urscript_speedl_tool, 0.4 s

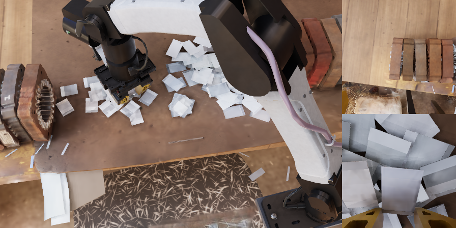R -82 681 429, 4 100 1, 83 -4 56, 24. L -449 393 297, -15 88 46, 96 2 27, 94. Camera 703, 0 87 49, 100 0 0

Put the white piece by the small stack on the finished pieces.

speedl(in_tool([0.002, 0.002, 0.000, 0.00, 0.01, 0.00]), a=5) # right
rq_move(202) # right
speedl(in_tool([0.000, 0.000, 0.000, 0.00, 0.00, 0.00]), a=5) # left
rq_move(0) # left
